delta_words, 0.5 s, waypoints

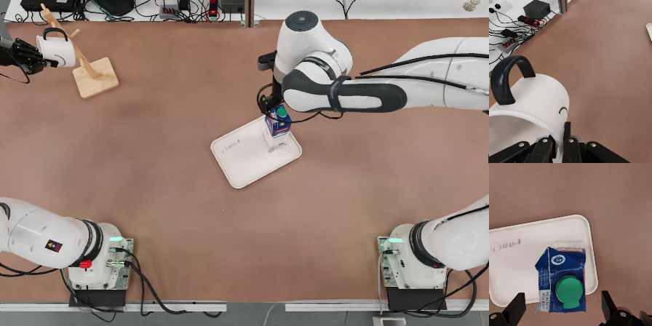R 108 826 495, 1 100 0, 93 -1 37, 88. L -611 735 619, 53 77 36, 53 3 -84, 10. Camera 1047, -1 94 35, 100 1 0

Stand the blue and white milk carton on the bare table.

R left 1 down 28 away 1 cw 2 L left 7 down 4 away 17 tipaway 0 close 10
